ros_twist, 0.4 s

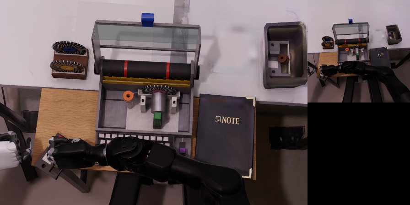R 412 213 63, 45 49 -74, -52 82 23, 15, tips -28 95 159, -33 135 174, -34 100 113, -51 109 108, -69 116 101. L 418 305 92, 76 -17 -62, -21 -98 1, 37, tips -11 106 153, -10 170 148, 8 124 97, 22 122 94, 44 125 93. Camera 157 -28 1267, 28 -1 -96, -2 -100 0

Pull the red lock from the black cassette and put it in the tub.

right_twist: {linear: {x: 0.007, y: -0.015, z: 0.002}, angular: {x: -0.05, y: 0.57, z: -0.40}}
right_gripper: {position: 0.021}
right_thumb: {thumb_x: 0.000, thumb_y: 0.000, thumb_z: 0.000}
right_index: {index_x: 0.000, index_y: 0.000, index_z: 0.000}
right_middle: {middle_x: 0.000, middle_y: 0.000, middle_z: 0.000}
right_ring: {ring_x: 0.000, ring_y: 0.000, ring_z: 0.000}
right_little: {little_x: 0.000, little_y: 0.000, little_z: 0.000}
left_twist: {linear: {x: 0.000, y: 0.000, z: 0.000}, angular: {x: 0.00, y: 0.00, z: 0.00}}
left_gripper: {position: 0.042}
left_thumb: {thumb_x: 0.000, thumb_y: 0.000, thumb_z: 0.000}
left_index: {index_x: 0.000, index_y: 0.000, index_z: 0.000}
left_middle: {middle_x: 0.000, middle_y: 0.000, middle_z: 0.000}
left_ring: {ring_x: 0.000, ring_y: 0.000, ring_z: 0.000}
left_little: {little_x: 0.000, little_y: 0.000, little_z: 0.000}
